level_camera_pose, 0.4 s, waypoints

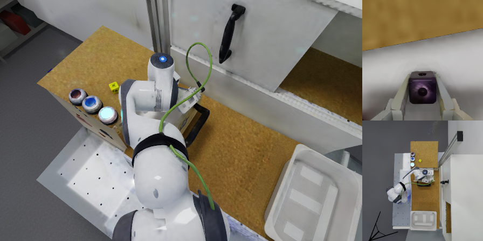R -98 781 458, -13 98 12, 67 0 74, 35. Camera 926, 1 90 44, 100 -1 0
R476695365487598512567500574035

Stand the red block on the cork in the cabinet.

R476695365487598512567500574066
